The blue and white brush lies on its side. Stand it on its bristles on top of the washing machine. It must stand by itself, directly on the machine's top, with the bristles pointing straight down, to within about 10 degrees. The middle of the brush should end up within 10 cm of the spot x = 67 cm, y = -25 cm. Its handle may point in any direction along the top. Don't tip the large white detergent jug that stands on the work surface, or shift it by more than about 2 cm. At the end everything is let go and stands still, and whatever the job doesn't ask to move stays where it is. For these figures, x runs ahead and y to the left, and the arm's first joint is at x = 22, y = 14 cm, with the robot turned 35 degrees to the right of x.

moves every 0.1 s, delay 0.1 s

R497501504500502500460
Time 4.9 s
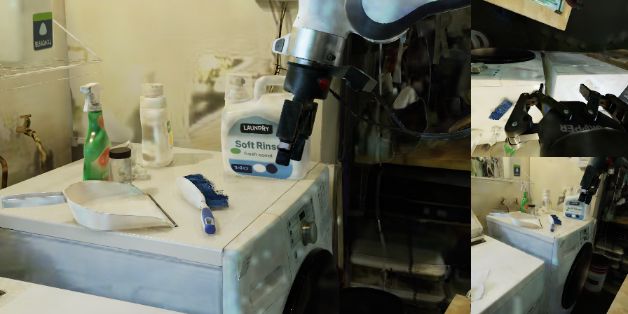C514 R520568493479597492468485406088e652499476

R493502509500503499460
R484505522501509498462
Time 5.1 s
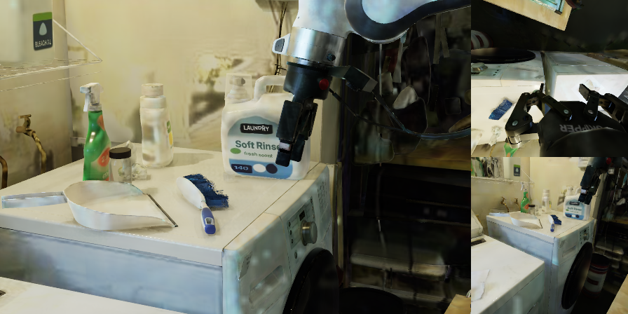C514 R520568493479597492468485406081e652499476

R474507534501515497472
R464509547502522495481
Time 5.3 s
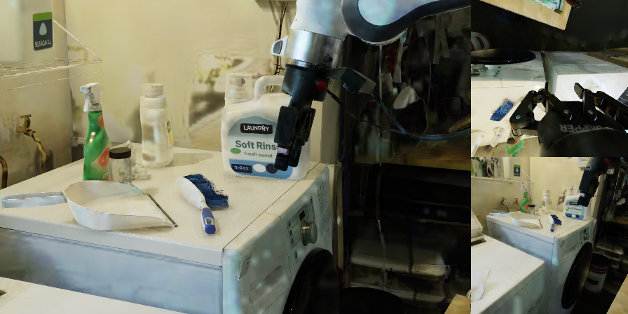C514 R519569495479597492464485408062e650498476

R457511554503527494490
R454512555503531493500
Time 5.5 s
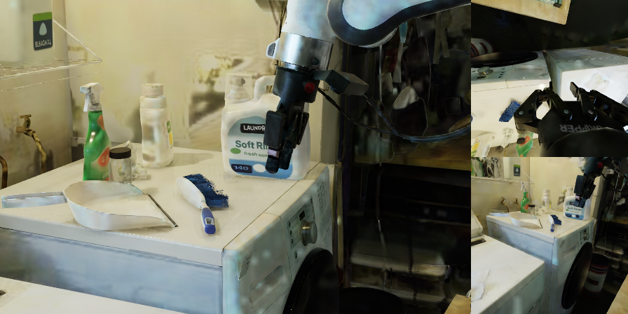C514 R514571504480598496451486414047e643495476

R453513554503532492500
R454513551503533492500
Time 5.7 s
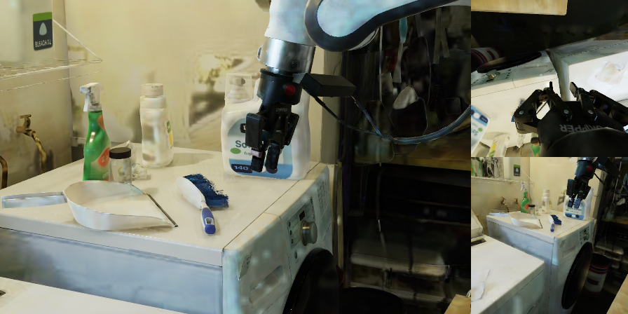C514 R508573511483599500437489423047e634492477

R454513550503533492500
R455514549503534492500
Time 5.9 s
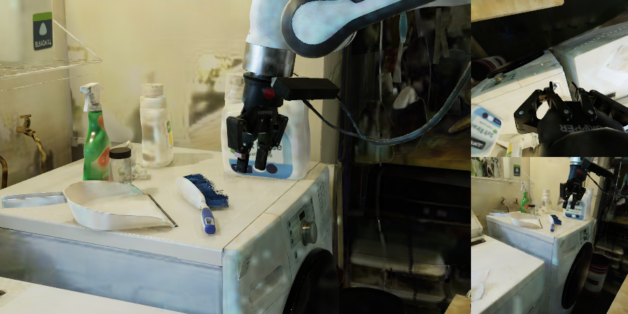C514 R504575517487599503428492431047e626491479

R455515549503534492500
R456517548502533493500
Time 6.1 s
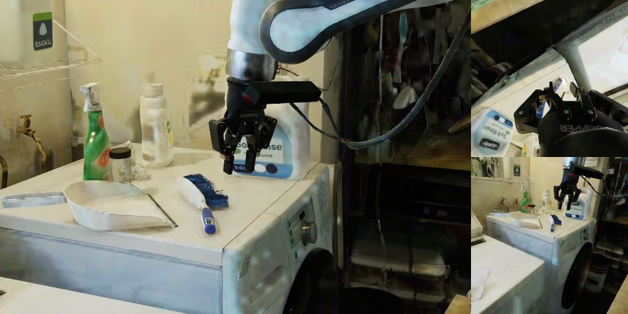C514 R497578525492599507415497448047e615490484

R458519547501531493500
R463519543501527493500
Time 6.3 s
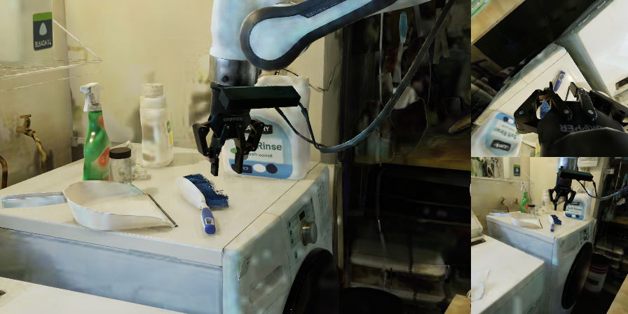C514 R493581530495599509409499459047e609490488

R468519539501522493500
R475515529500515495500
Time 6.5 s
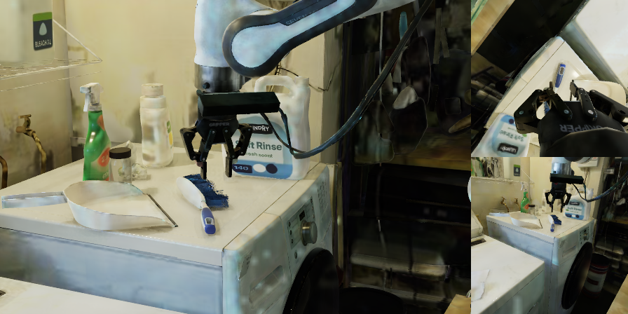C514 R488584537499599510404502471047e601490494

R481510521500509497500
R489503513500505498500
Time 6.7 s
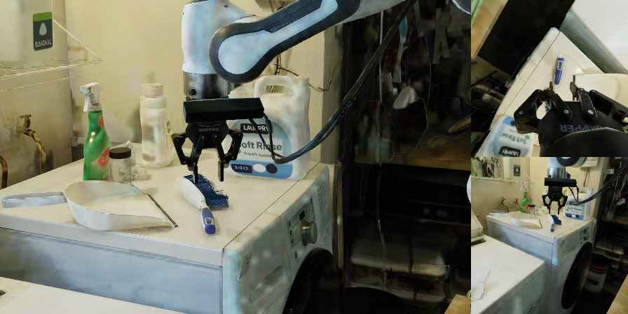C514 R484589542501600510402503479047e595492499

R495497507501503498500
R498494504
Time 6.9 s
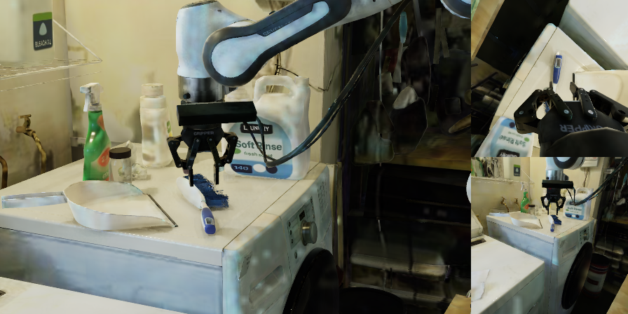C514 R483589542501600509402503480047e593493501

R500494503
R501495503
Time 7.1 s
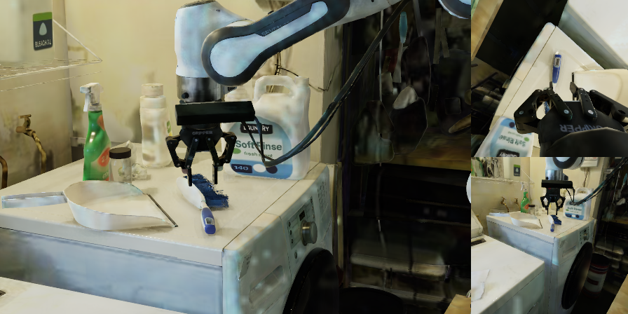C514 R482589543501600509402503480047e593493501

R502496503
R501497503
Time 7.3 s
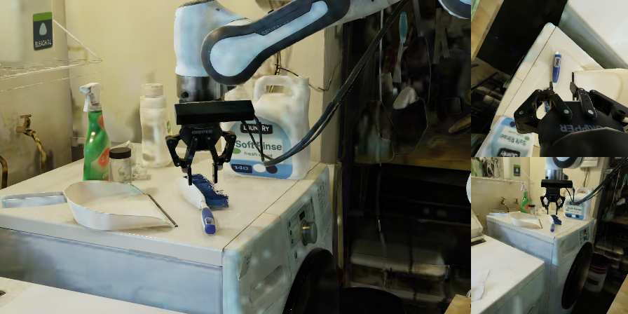C514 R482588543502599510402504481047e593493501

R500498503
hold
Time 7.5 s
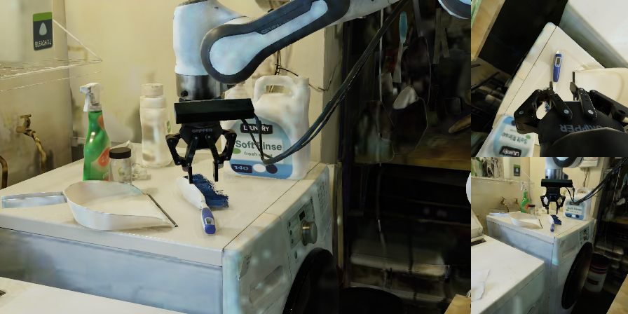C514 R483588543503599510402505481047e593493501

hold
hold
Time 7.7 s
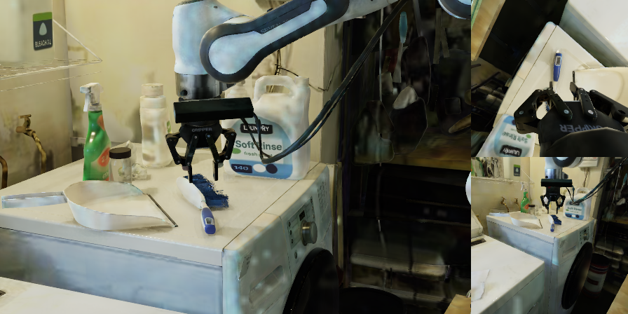C514 R483588544503599510402505481047e592493501

hold
hold
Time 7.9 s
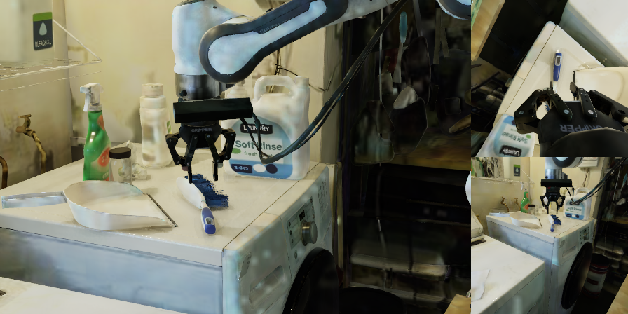C514 R482588544503599510402505481047e592493502

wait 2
R501505499
R502510499
R504524500
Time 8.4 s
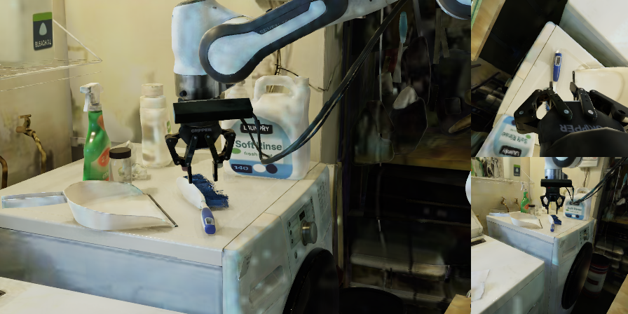C514 R482588543503599510402505481047e592493502

R505538500
R505546501
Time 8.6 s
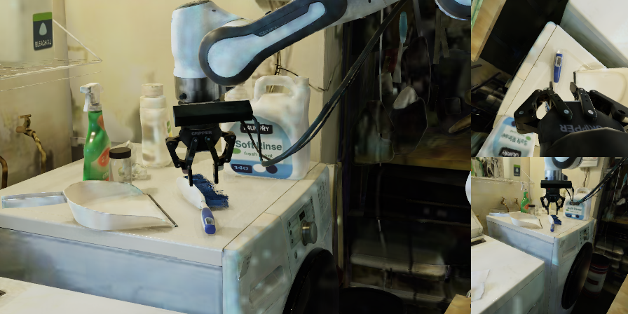C514 R483590543504599510402506481047e591493502

R504549502
R503539503
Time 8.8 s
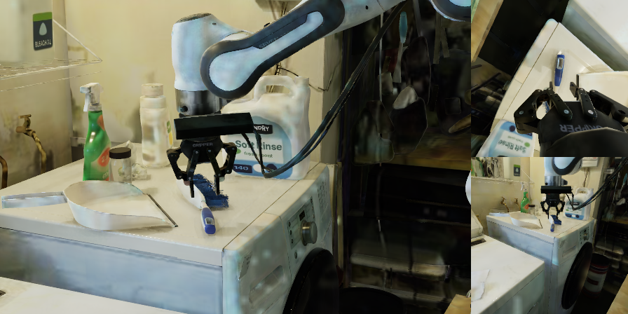C514 R483597543505599510402507481047e590494504

R502529503
R501520503
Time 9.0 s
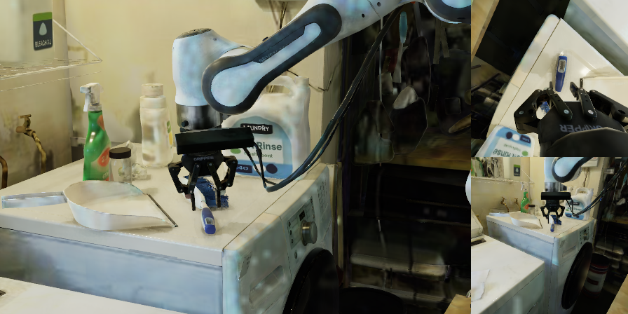C514 R484603543505599509402507481047e588495505

R501515503
R501513503
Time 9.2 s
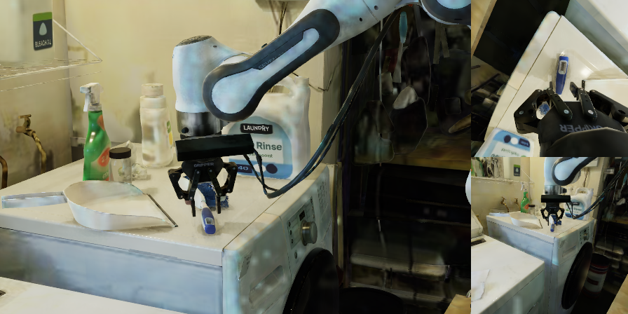C514 R484606544505599509402507481047e588495506

R502512503
R502510503
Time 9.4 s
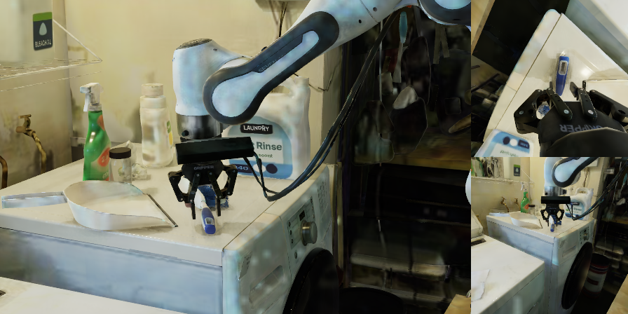C514 R484607544505599509402507481047e587495506

R502507502
R501505502
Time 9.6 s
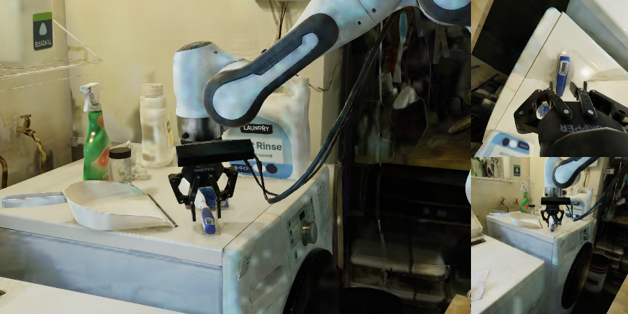C514 R484608544505599509402507481047e587496507

R501504502
R501503502501500502460
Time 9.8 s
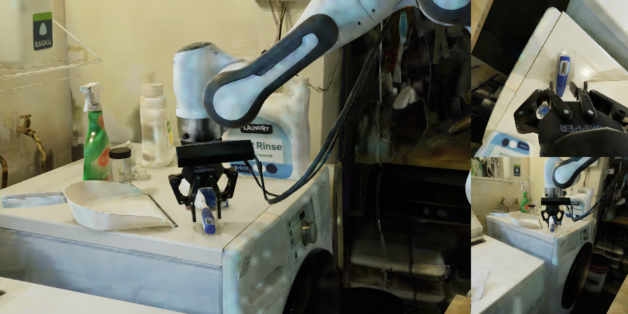C514 R484608544505599509402507481047e587496507

R501503502501500502460
R502503501501500502460
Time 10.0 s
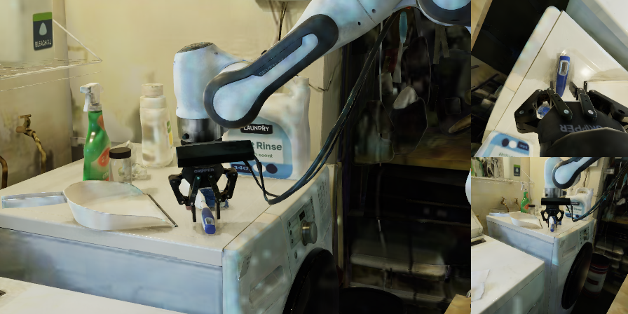C514 R484609544505599510402506481040e587496507

R502502500501500501464
R502500499500500501474
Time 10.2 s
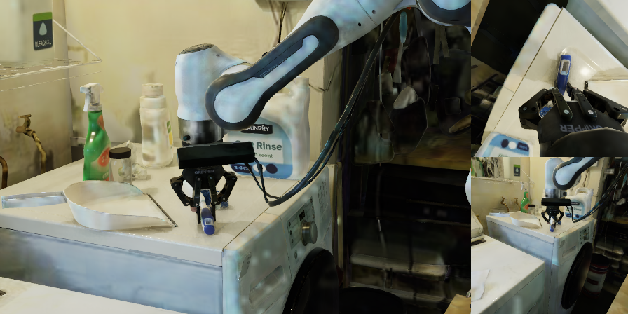C514 R484609545504599510402505482025e587496507

R502499499500500500475
R502499498500500500475
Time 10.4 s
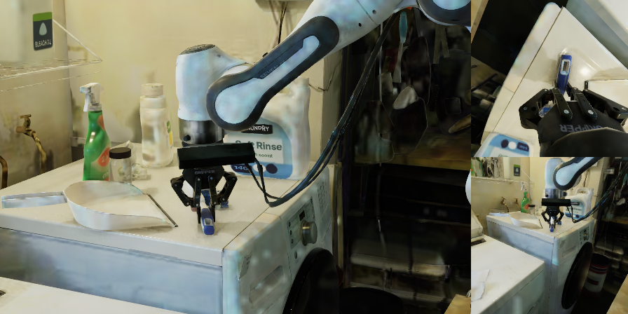C514 R484609545503599510402505481024e587496507

R502499498500500500475
R502499498
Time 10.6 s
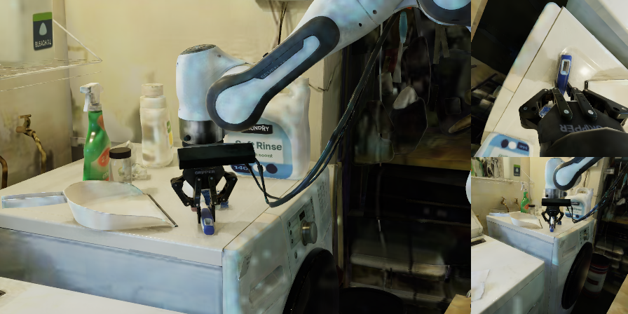C514 R484609545503599510402505481024e587495506

R502499498
R502499499
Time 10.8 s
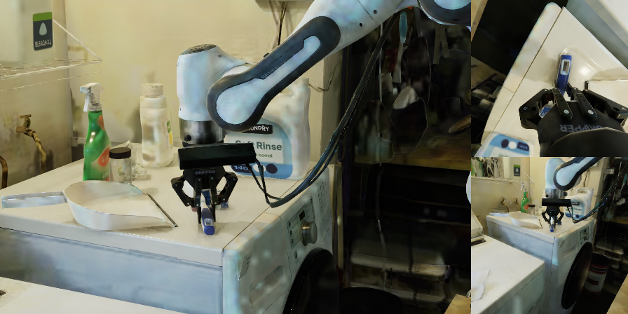C514 R484609545503599510402505481024e587495506

hold
hold
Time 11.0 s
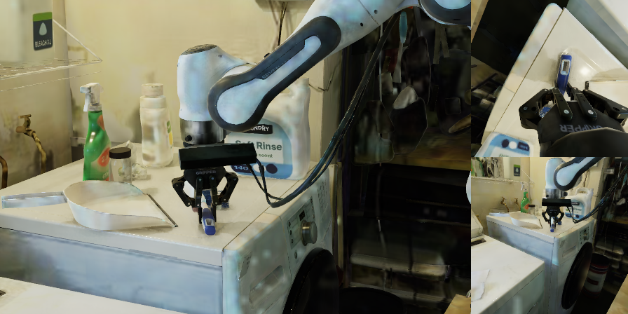C514 R484609545503599510402505481024e588495506

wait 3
R500494500
R500489500
R502478503498500503490
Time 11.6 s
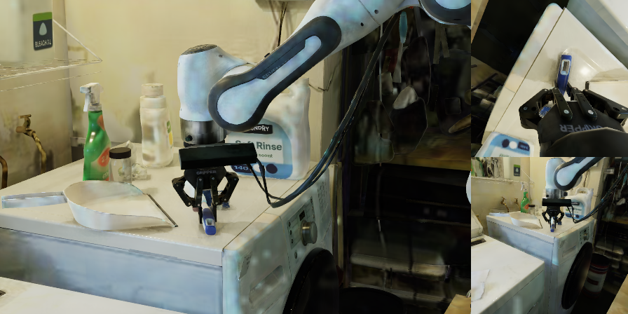C514 R484609545503599511402505481024e588495506

R505468505496499507490
R509463509492497514490
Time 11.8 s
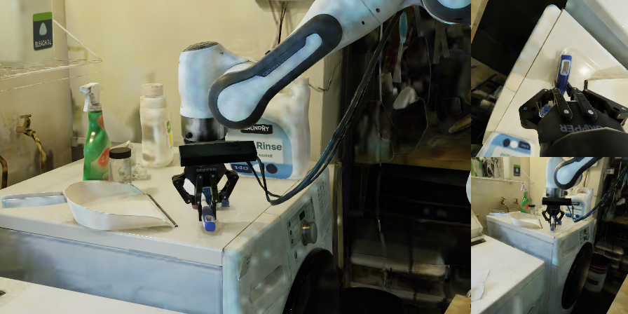C514 R484607545501600509402503482024e589495505

R512462513489495521490
R515467516487494525490
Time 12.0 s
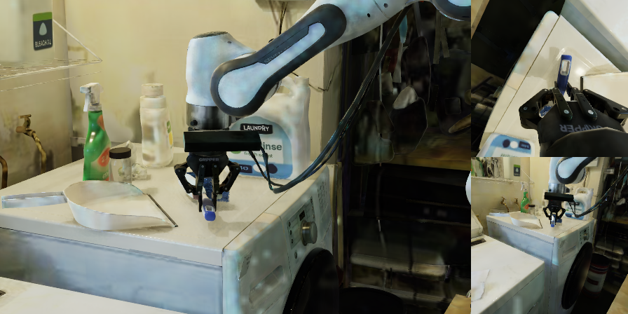C514 R484602545495600504402495482024e593493503

R518472517487493527490
R517477516488493528490
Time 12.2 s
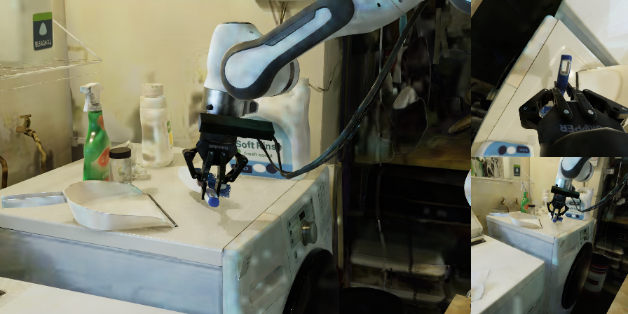C514 R486597547482598495404481481024e598491500

R515480515488493529490
R513482514488494529490
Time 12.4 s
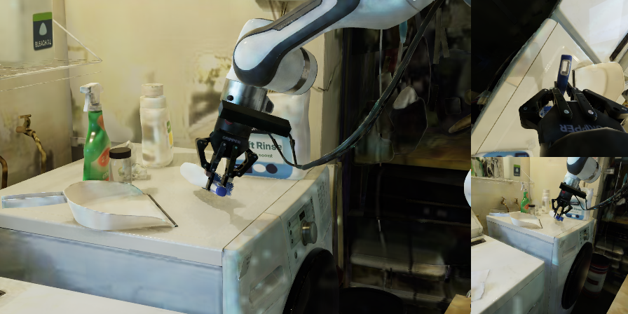C514 R488594550468594486408465481024e602490497

R512483514487495529490
R510484512487496529490
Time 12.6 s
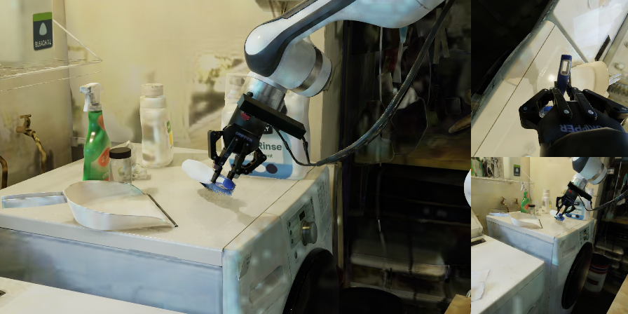C514 R491592552454586479415451483024e606490496

R509484509486496529490
R507484508486497529490
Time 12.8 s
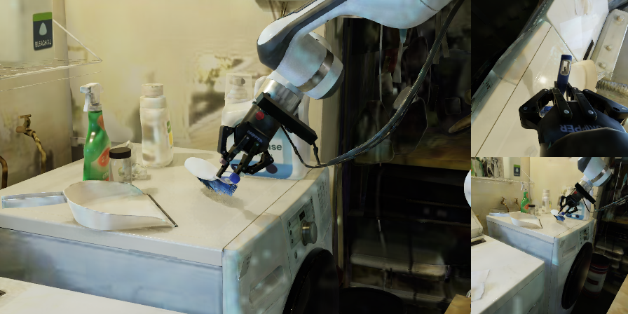C514 R493590554442577472423437487024e607489497

R506484508486497529490
R505486510486498530490
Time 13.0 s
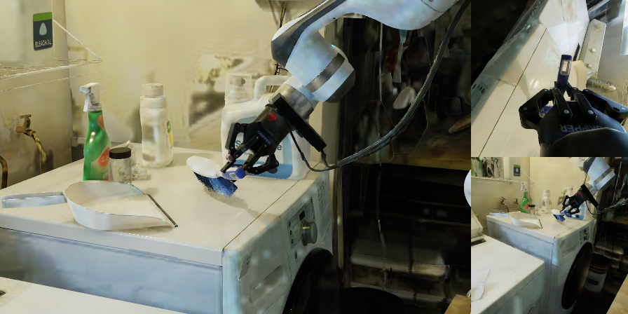C514 R495588555432565466433426493024e608489498

R504489512486499530490
R503493514486500529490
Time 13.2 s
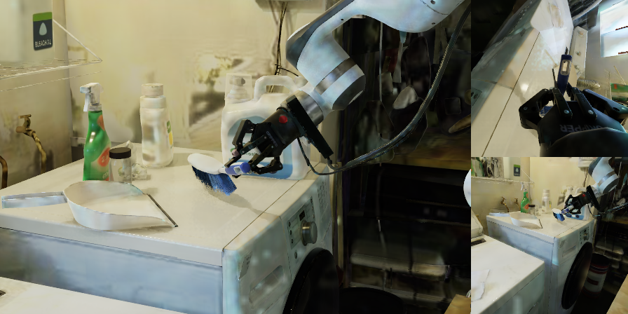C514 R496586556423551461445417499024e609490500

R502496514487500527490
R499499512490500523490
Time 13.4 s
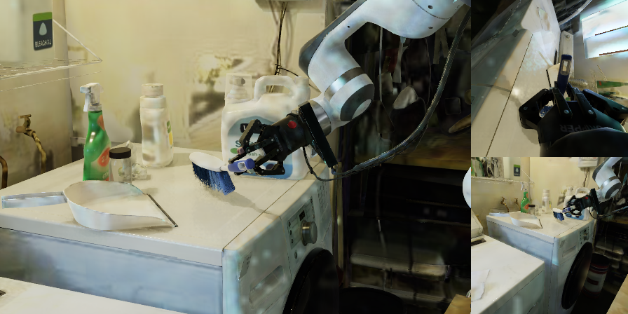C514 R498584557417536459457410507024e607490504

R497500510492500520490
R495503508495499514490
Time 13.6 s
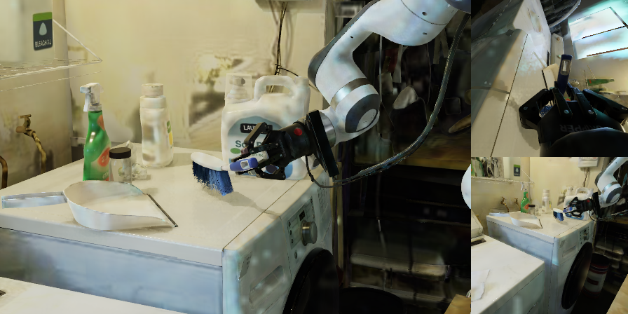C514 R499584558413525457467406513024e605491508

R495505507497499510490
R495507507499499506490
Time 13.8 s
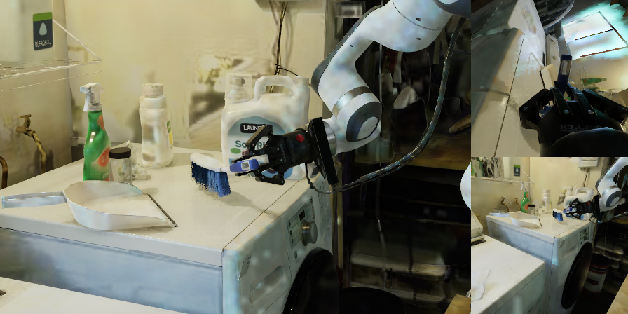C514 R499585558412518457473405516024e603492511

R495509507500499505490
R496510508501499504490
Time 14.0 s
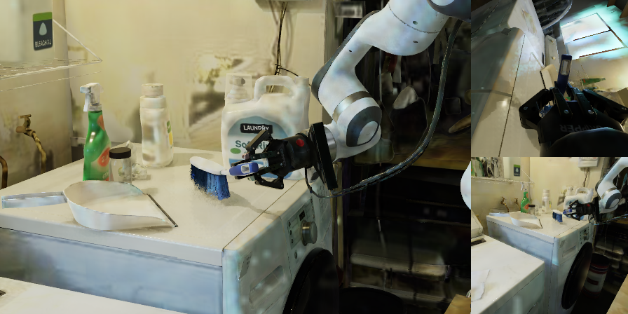C514 R498587558411516457475405516024e601493512

R496511508501499504490
R496511508501499503490
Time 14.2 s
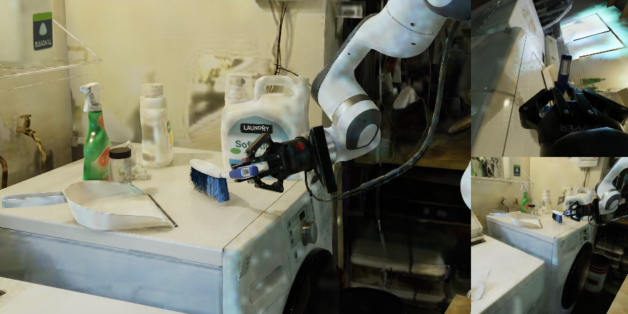C514 R498589558411516457475405516024e600493513

R496510508500499503490
R495506509500499503490
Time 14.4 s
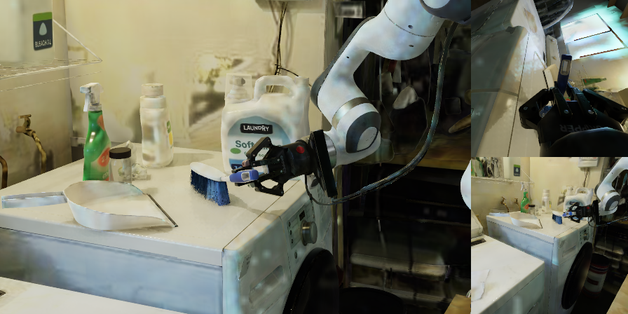C514 R499591557411516457475404516024e599494514

R495503509500499503490
R495502509
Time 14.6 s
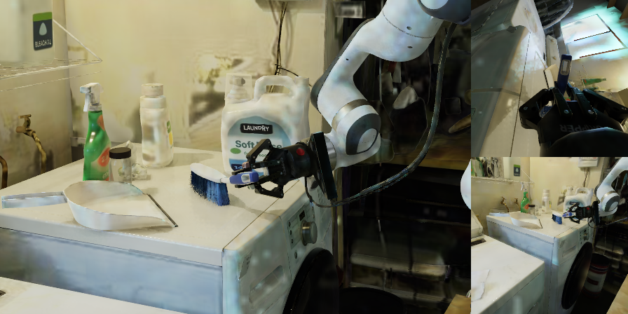C514 R498591557411515457476404516024e599494515

R496502509
R496502509
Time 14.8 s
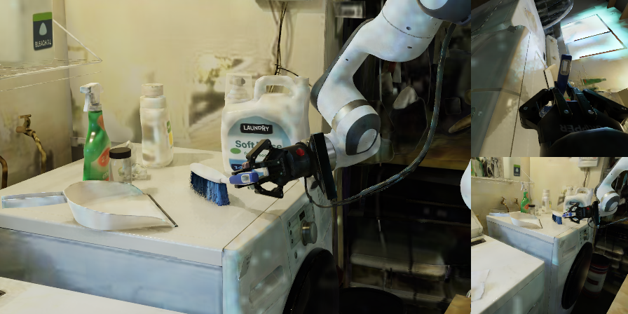C514 R498591557411515457476404516024e599494515

R496502509
R496502508
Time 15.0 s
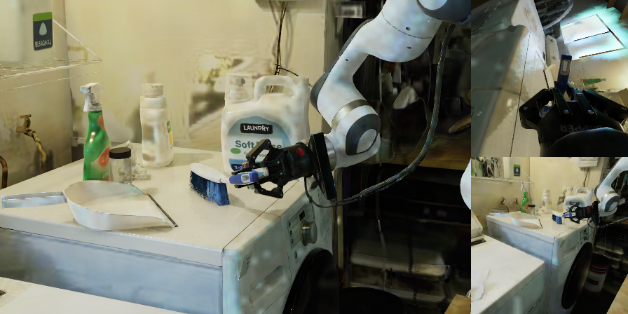C514 R498591558411515456476404516024e599494516

R496502506
R497501502
